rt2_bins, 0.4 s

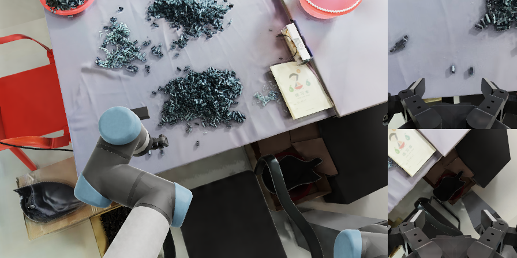R 320 -391 301, -3 -1 -100, -66 -75 2, 85. L 474 209 82, 0 1 -100, -5 -100 -1, 85. Camera 316 99 834, 23 -6 -97, -26 -96 0

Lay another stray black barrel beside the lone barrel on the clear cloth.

1 128 128 128 128 128 128 0 128 128 128 128 128 128 1
